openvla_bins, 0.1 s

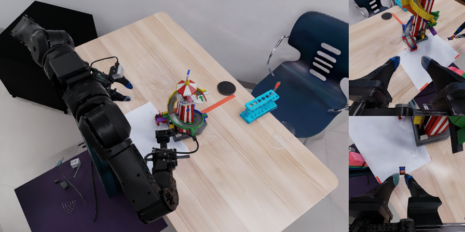R -36 148 1148, -5 8 100, 100 -8 5, 12. L -167 -86 1211, 83 36 43, -6 82 -57, 51. Camera 1094, 1 -57 -82

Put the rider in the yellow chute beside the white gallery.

128 128 128 128 128 128 0 128 128 128 128 128 128 142
